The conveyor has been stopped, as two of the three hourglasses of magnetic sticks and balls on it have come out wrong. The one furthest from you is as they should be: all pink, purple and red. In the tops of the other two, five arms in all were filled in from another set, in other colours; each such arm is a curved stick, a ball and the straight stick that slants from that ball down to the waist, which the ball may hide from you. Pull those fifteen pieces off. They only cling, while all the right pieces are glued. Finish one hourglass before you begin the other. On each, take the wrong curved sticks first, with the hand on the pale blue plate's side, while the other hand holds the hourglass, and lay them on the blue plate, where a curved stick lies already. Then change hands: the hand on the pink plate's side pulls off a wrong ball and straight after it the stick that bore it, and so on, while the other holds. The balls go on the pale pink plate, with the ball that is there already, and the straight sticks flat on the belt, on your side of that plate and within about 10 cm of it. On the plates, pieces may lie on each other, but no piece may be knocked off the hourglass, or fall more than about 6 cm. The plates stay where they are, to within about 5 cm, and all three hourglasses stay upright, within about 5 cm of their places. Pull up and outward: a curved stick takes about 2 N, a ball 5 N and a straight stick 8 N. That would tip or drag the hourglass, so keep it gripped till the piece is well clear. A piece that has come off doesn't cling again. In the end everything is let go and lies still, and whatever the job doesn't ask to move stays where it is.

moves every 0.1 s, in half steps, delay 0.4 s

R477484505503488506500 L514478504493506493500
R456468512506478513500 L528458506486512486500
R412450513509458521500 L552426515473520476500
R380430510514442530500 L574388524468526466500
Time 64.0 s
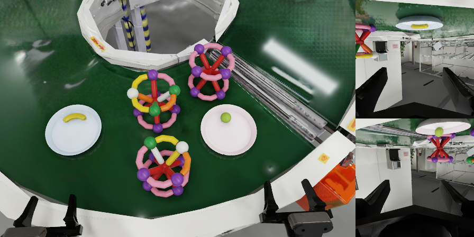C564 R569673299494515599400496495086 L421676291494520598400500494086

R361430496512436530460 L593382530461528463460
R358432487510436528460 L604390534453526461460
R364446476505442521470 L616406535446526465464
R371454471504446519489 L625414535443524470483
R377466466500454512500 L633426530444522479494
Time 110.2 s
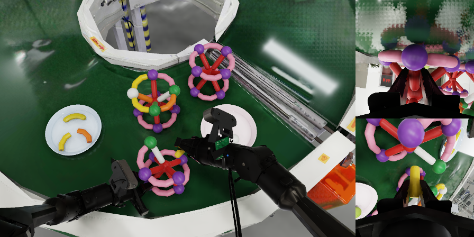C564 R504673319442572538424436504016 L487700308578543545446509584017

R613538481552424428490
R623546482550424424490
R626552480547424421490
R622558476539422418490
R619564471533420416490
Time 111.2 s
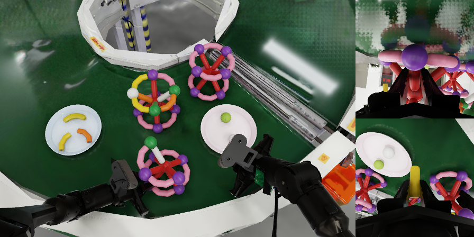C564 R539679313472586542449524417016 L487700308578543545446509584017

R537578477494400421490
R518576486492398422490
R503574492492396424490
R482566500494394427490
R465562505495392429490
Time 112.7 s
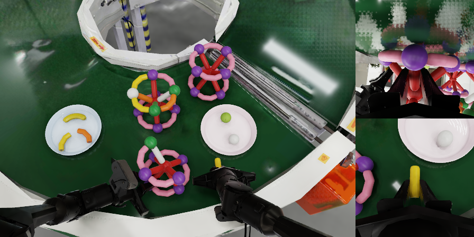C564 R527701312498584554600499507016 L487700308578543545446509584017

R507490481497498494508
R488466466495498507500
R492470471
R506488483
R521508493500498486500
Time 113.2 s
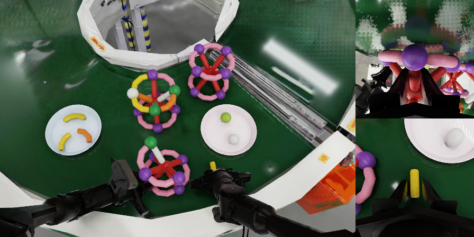C564 R526705312496584555599498510026 L487700308578543545446509584017

R523512497500498484500
R521512497500498484500
R523510497500498484500
R518510498500498488500
R512510500501498490500
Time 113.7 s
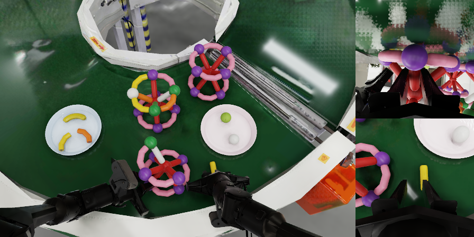C564 R522699308488584553599508510026 L487700308578543545446509584017

R508508499501498494500
R506508499
R506508497
R506506497
R504504499
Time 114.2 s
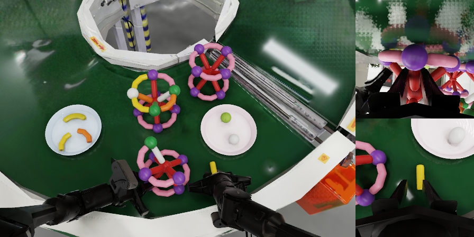C564 R523700308492584554599503511026 L487700308578543545446509584017

hold
hold
hold
R520484503499520508500
R538466505498538516500
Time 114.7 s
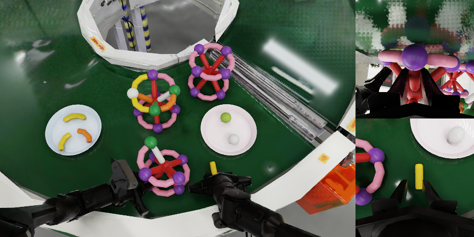C564 R524701308493584554599501511026 L487700308578543545446509584017

R556450507494566531500
R564440506490584545500
R552442505488594557500
R540446501488598563500
R522450503487598569525
R507450507488596573525
R487446510490594577514
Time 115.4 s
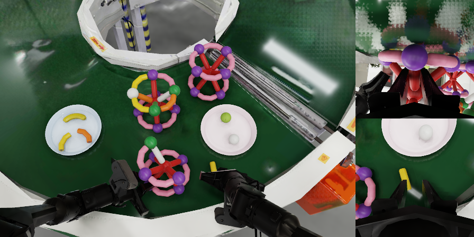C564 R534694309500586552596515475026 L487700308578543545446509584017

R474442515490594579500
R457438521489592583500
R446434527487592587500
R431432533484590589500
R422430540482590590500
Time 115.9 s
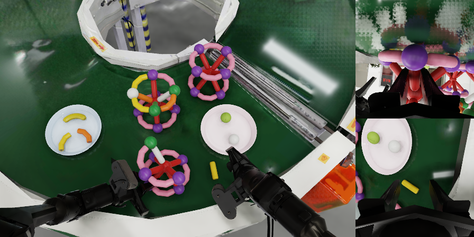C564 R540686309496590544545541421050 L487700308578543545446509584017

R409428547478588594500
R398424553475586596500
R381412559473584599500
R371402564473582601500
R357400560466578602500
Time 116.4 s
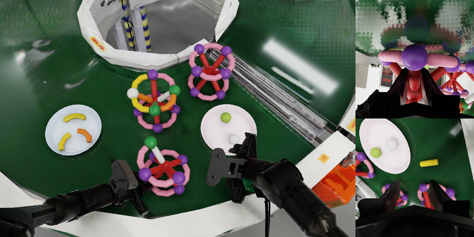C564 R532677312478589541469533411050 L487700308578543545446509584017

R347400557462572604500
R344410550461562594500
R347416546464554586500
R381446533474538559500
R415468521483522536500
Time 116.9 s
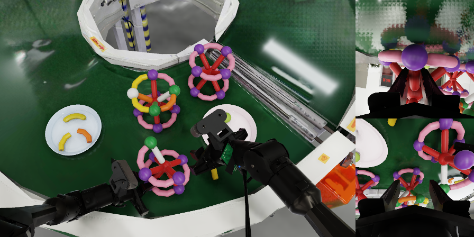C564 R512669320455581538420482443050 L487700308578543545446509584017

R449466518497512524500
R467454518505510521500
R478442517509508521500
R479438519511508522500
R488458515508504513500
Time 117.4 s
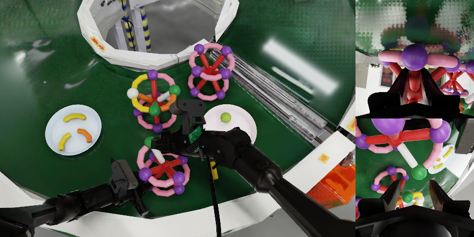C564 R490669322441575531419446476050 L487700308578543545446509584017

R493480507505500505500
R495484507
R493482507505500505500
R491476509507502507500
R491470509507502507500
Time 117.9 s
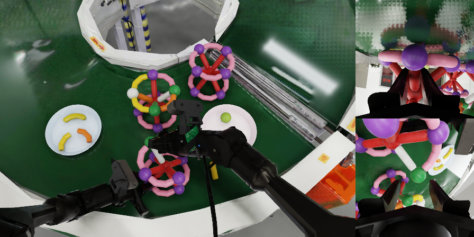C564 R489670322441575530419445478050 L487700308578543545446509584017

R491470509507502509500
R491470509507502509500
R491472507505502509500
R493476507505502507500
R495480507505502507500
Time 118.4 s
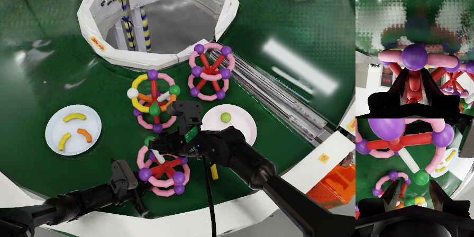C564 R490672322443577530418447478050 L487700308578543545446509584017

R497486504503502504500
R498492502
hold
hold
hold
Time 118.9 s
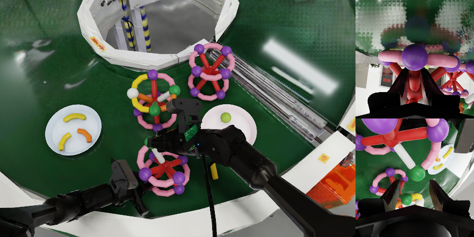C564 R489669323441574531419445477050 L487700308578543545446509584017

R494508503
R487516508
R476528513
R469542518
R469544518
R472542516
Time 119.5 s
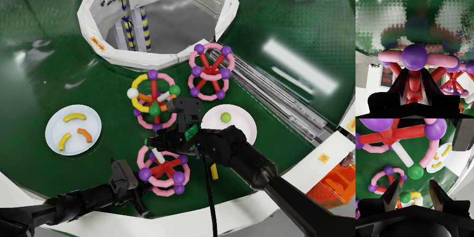C564 R488668323440573532420445477050 L487700308578543545446509584017

R478532513
R483524508
R489514505500498498467
R494508501500498498467
R498504502500498498480
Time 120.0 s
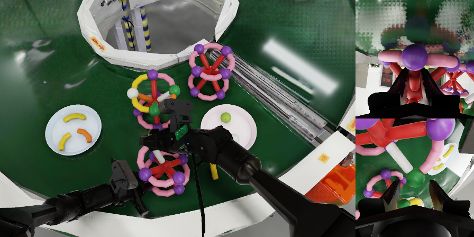C564 R483675326440574532420445478050 L487700308578543545446509584017

R500506500500498498485
R500506500500498498485
R500506500500498498485
R497500504
R497496506
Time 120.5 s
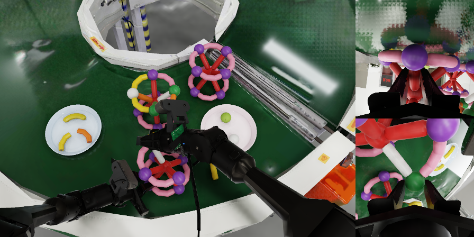C564 R481677327440573532420445478033 L487700308578543545446509584017

R495484507
R497472508500500502490
R499454506
R499438506
R501432506503502506490 L500504498
